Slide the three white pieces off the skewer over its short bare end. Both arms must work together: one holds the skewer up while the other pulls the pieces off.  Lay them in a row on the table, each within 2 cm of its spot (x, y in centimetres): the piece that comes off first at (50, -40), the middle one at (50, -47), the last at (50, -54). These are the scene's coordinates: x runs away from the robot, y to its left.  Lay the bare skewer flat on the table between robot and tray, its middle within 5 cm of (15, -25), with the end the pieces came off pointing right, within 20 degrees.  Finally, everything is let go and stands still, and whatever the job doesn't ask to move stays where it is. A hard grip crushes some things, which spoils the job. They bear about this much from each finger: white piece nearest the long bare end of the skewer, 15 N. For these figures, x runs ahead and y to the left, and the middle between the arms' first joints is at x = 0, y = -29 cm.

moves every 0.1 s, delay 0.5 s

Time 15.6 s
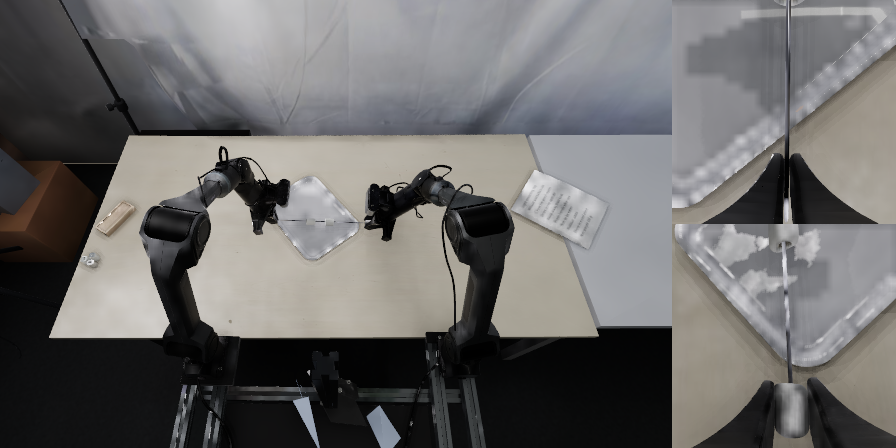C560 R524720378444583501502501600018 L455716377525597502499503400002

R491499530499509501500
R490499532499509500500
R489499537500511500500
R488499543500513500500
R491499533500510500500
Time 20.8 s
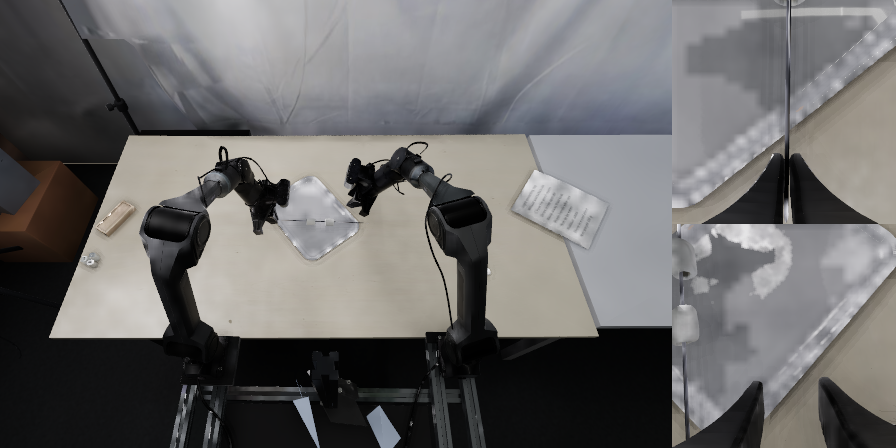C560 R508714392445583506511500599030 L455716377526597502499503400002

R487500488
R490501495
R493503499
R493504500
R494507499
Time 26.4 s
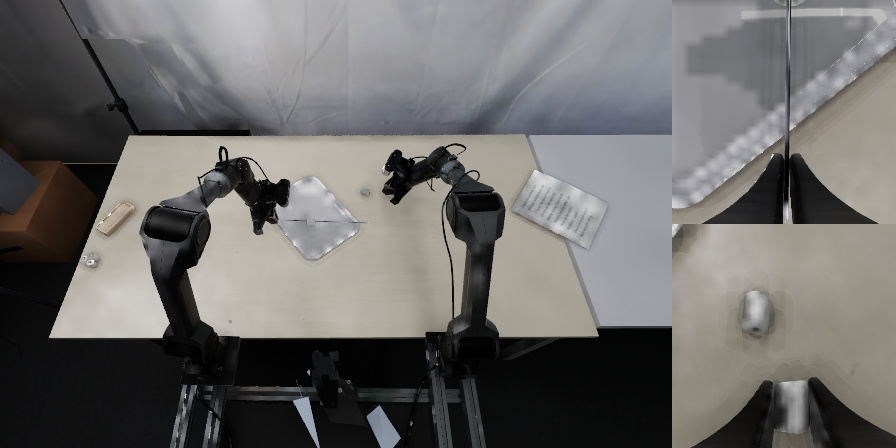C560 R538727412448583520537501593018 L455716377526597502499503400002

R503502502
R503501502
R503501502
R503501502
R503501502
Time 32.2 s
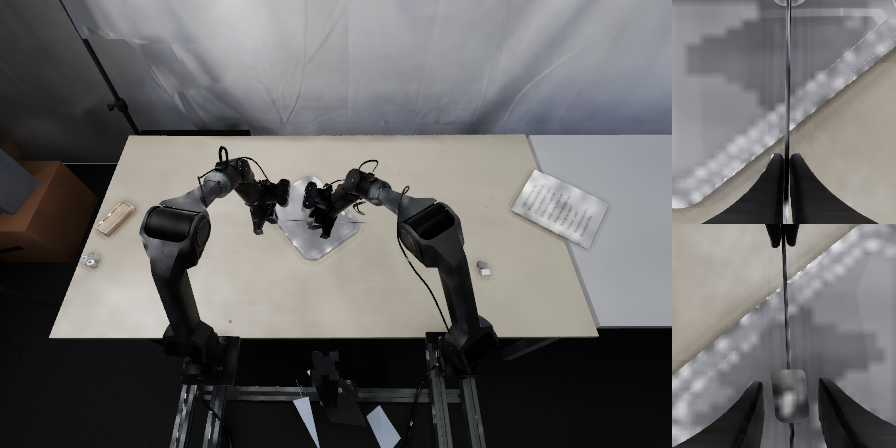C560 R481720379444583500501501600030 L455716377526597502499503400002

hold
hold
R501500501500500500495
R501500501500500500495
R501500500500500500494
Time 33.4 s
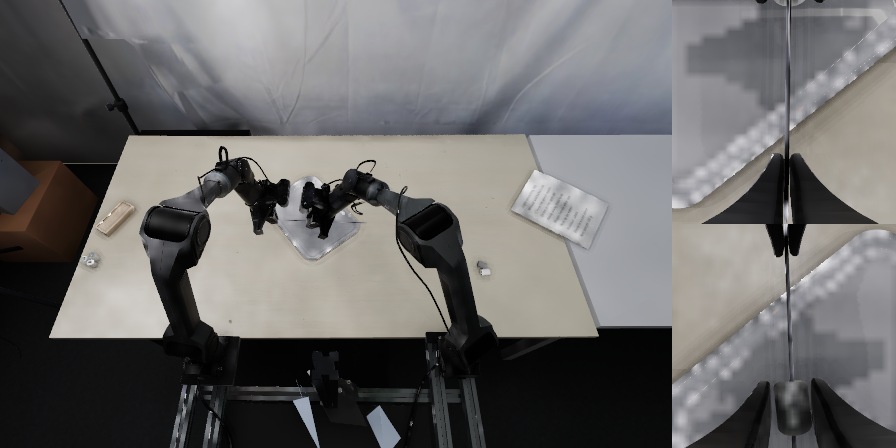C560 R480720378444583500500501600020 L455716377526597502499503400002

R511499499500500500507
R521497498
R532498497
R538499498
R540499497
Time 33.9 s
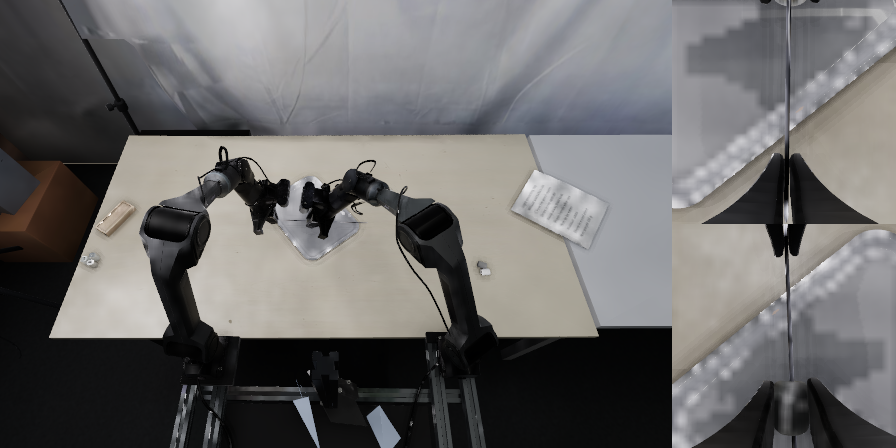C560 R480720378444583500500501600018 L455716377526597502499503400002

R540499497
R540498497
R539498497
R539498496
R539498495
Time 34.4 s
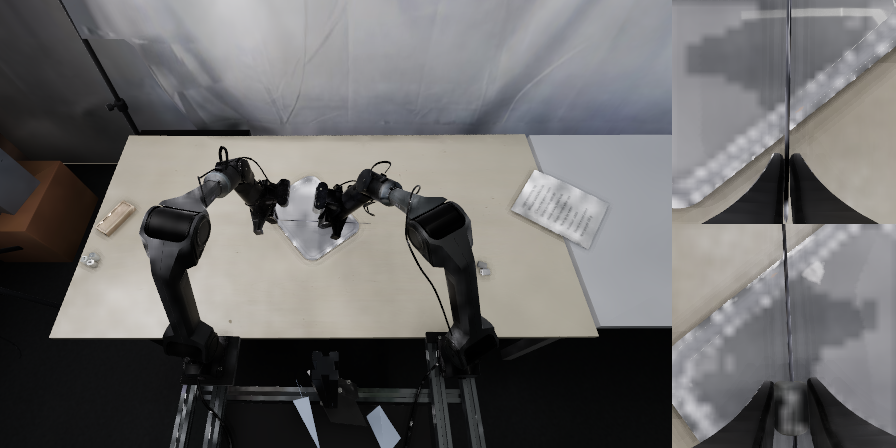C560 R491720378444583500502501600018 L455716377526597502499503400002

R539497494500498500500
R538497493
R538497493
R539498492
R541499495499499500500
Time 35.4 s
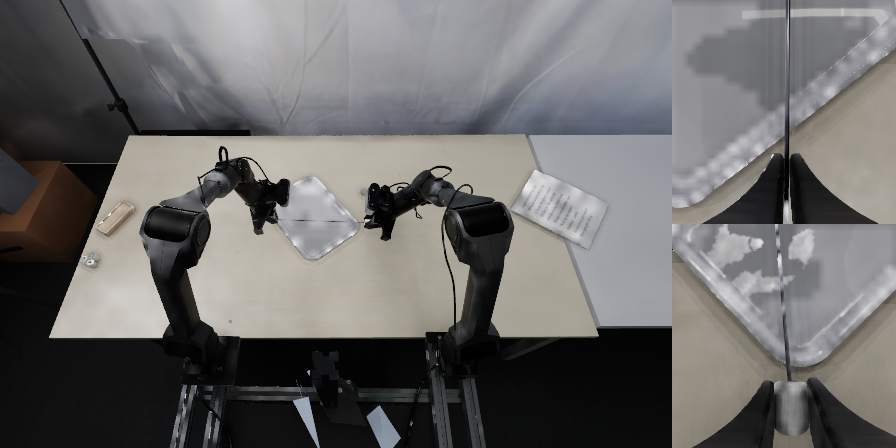C560 R524721378444583502504500600018 L455716377526597503500503400002

R516500519498504500500 L501503485
R516501519498504500500 L502503480
R516501522498505500500 L501504470501498500499
R520501529498507501500 L501506461
R516501520497505501500 L502505471
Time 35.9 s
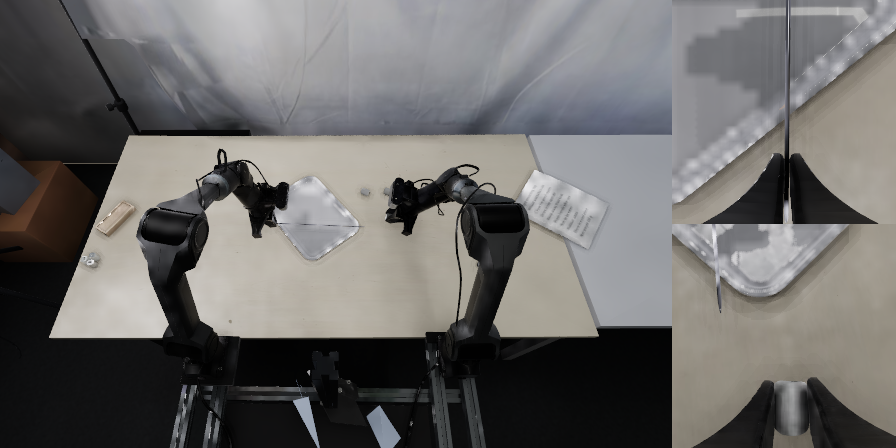C560 R538720384444583508512498599018 L454716373525597501499501400002

R516501521497506501500 L502504472501497499499
R517501524497506500500 L502504468501497500499
R520501529498507500500 L502505461501497500499
R516501520498505500500 L502504471501497500499
R513508516498505500500 L502504471501496500499
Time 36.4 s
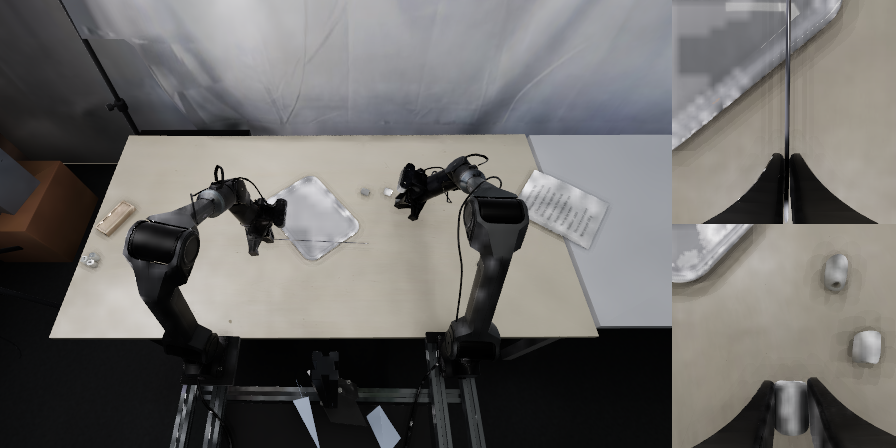C560 R546720398445582515524498597018 L454717359524597500500500400002

R512515515498505500500 L501505468501496500499
R513520518498505500500 L501506461500496500499
R512516515498504500500 L501505471500496499499
R508514509 L501509475500496499499
R505512504 L502513478501496500499
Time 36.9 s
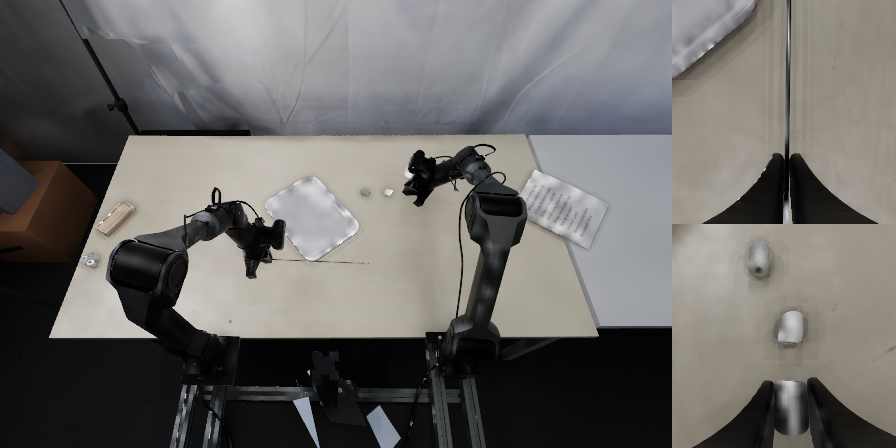C560 R553721408447582521534498594018 L453718345523597501501501400002

R503512502 L502515478501497500499
R502511502 L501513481501497500499
R502508502 L501511486501497500499
R501505502 L501507492501497500499
R501502502 L501507495501497499499
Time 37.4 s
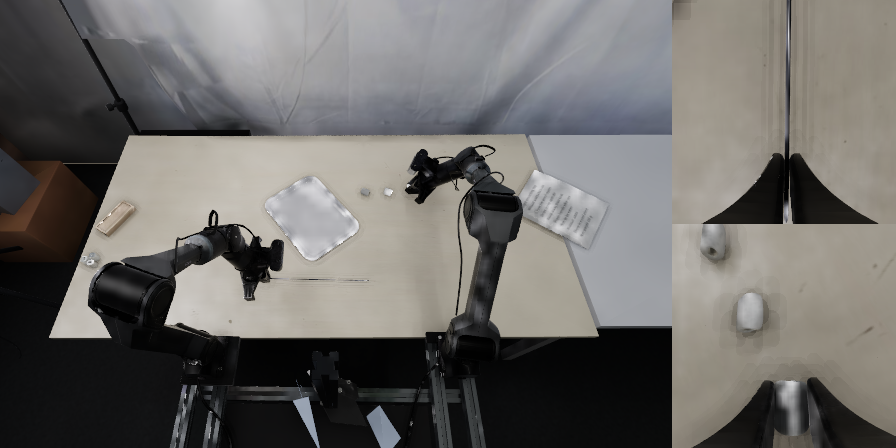C560 R555727413448582521538501592018 L453720333523597501502501400002

L501508496501497499499
L501509495
L501509495
L501510495
L500510494
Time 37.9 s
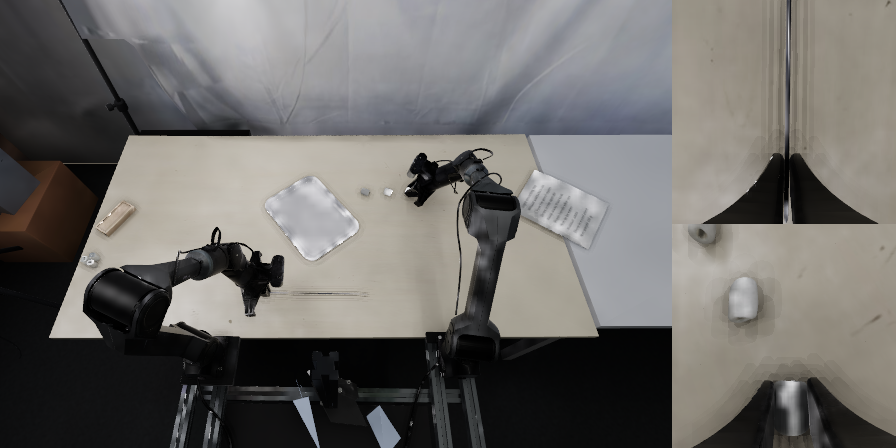C560 R556731413448583521539501592018 L453724326522597502504501400002

L500509495
L499507496
L499506498
L499505498
L499505498
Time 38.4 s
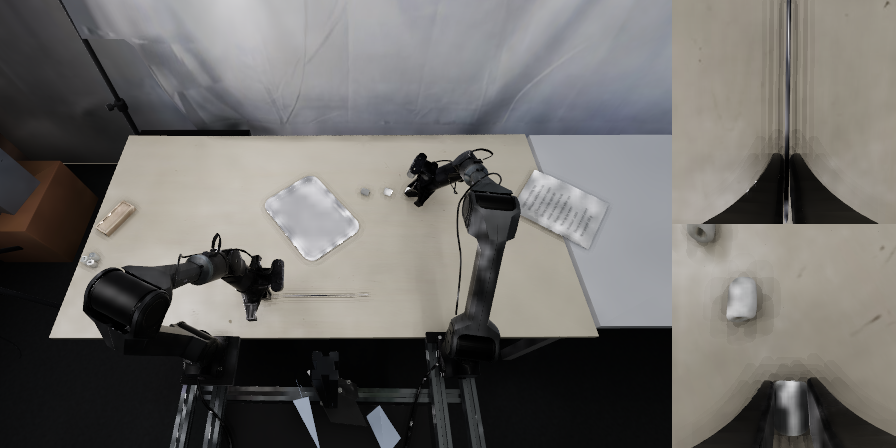C560 R556731413448583521538501592018 L454727324524597504505503400002

L499505498
L499503499
L499502499
L499502499
hold
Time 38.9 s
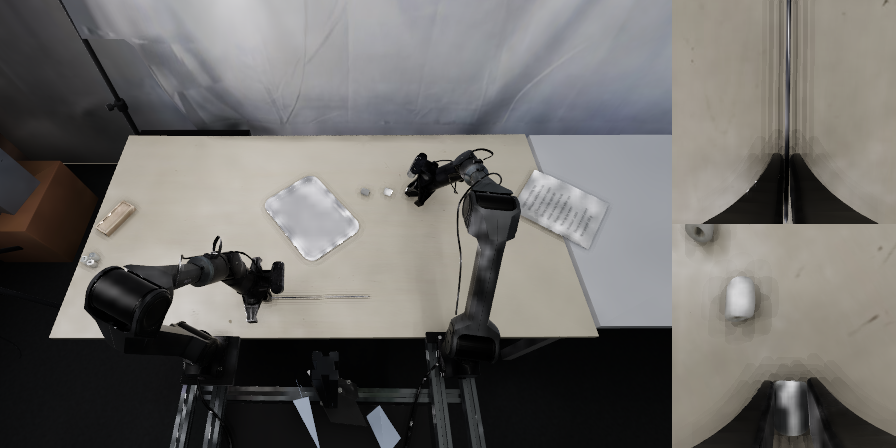C560 R556731413448583521538500592018 L454728323524597504505503400002

hold
hold
hold
R500500499500500500514 L499500499499500501515
R500500499500500500513 L499500499499500501515
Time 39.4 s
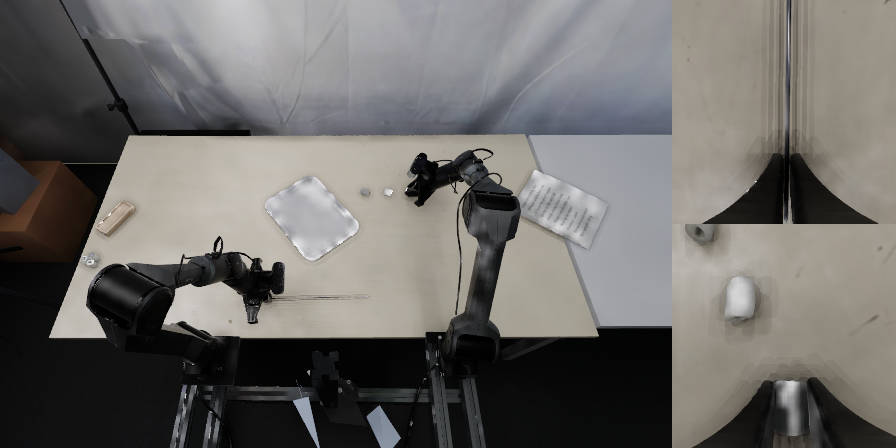C560 R556731413448583521538500592018 L454728323524597504506502400002

R500500499500500500507 L500500500500500500510
hold
L501499501
L501498501
R501488498 L500487502
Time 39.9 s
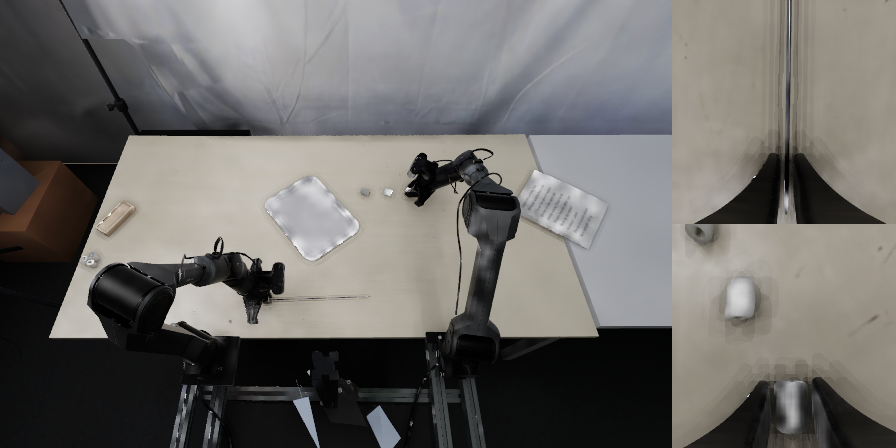C560 R556731413448583521538500592030 L454729323523597503507502400015

R503476497 L499476503
R511459490500500500510 L491459506500500500516
R519447482499500500510 L483448510500500500516
R522452478499499500510 L479452510500500501516
R522463477498499500506 L479460508499500501510
R513481482497499500500 L486476505499499501505
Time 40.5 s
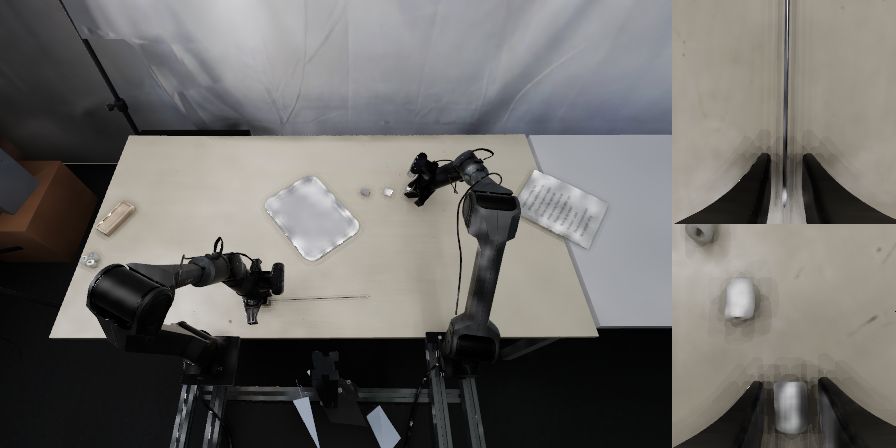C560 R556730413448583522538500592030 L454727323523597503506502400015

R505492488497499500500 L492487503
R500498492497499500500 L497494502
R498499493 L498495502
R498499494 L498495502
R498498494 L499495502
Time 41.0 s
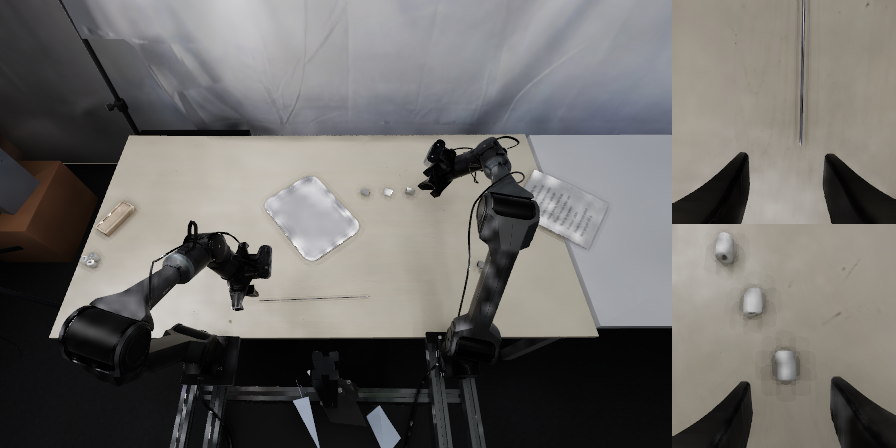C560 R565712409448582524539498592044 L447710326523597503507501400039

R498498496 L499496502
R499498497 L499497501
hold
hold
hold
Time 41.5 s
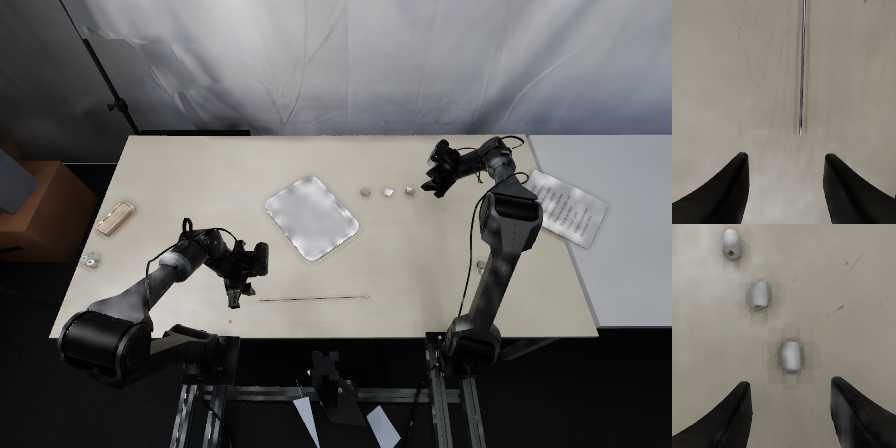C560 R565711408448582522539500592044 L447709326523597503507501400039

hold
hold
hold
hold
hold
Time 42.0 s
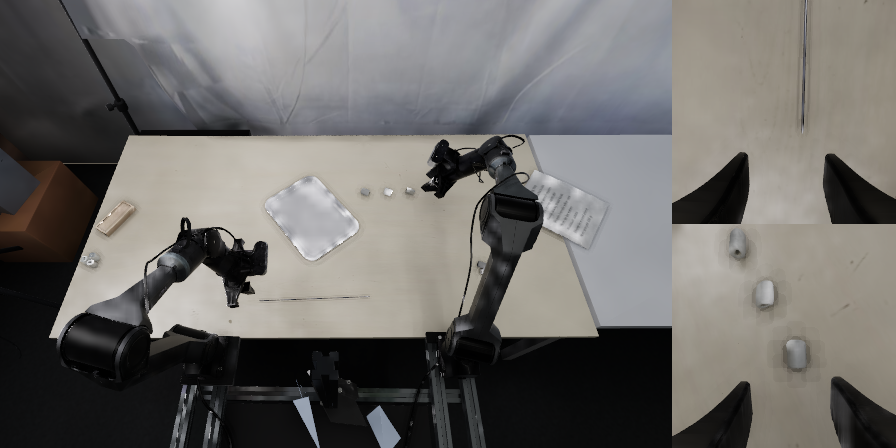C560 R565711407448583522539500592044 L446709327523597503507502400039

hold
hold
hold
hold
hold
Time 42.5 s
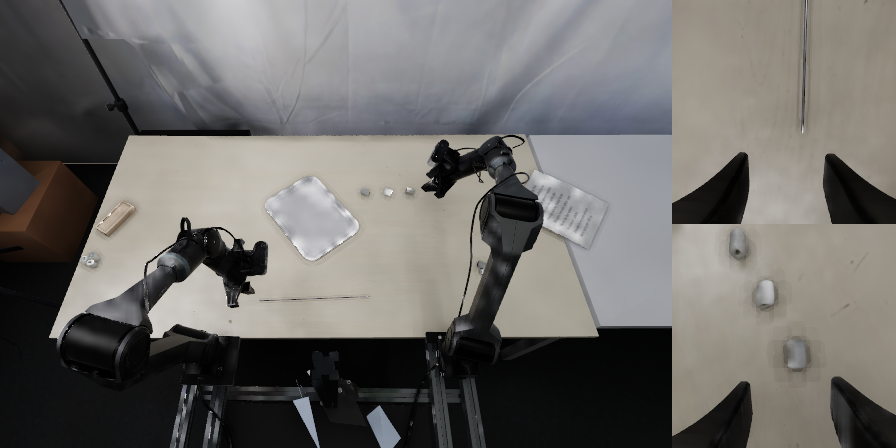C560 R565711407448583521539500592044 L446709327523597503507502400039

hold
hold
hold
hold
hold
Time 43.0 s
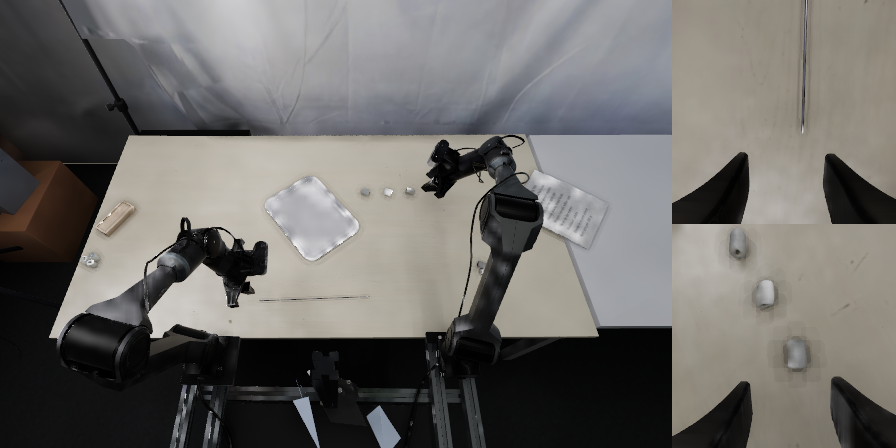C560 R565711407448583521539500592044 L446709327523597503507502400039

done
